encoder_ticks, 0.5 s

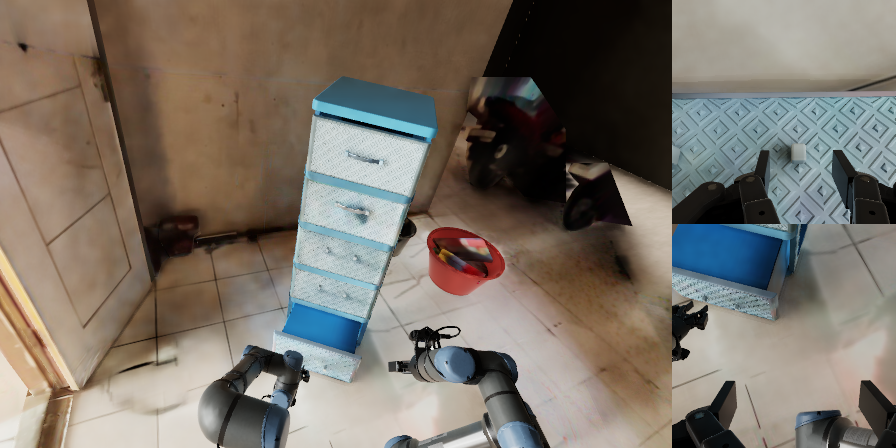R joints -1 -51 -78 -141 62 88, 257 -256 578, 48 0 -88, 0 -100 0, 87. L joints -106 -107 -112 -178 -90 -1, 526 45 101, 77 -21 -60, 27 96 0, 48. Camera -272 144 1465, 81 -14 -57, -5 -98 17
2035,1473,1159,449,2752,3045,87,843,833,775,21,1024,2040,48

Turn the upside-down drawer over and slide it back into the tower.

2035,1473,1159,449,2752,3045,88,844,812,791,24,1025,2041,39
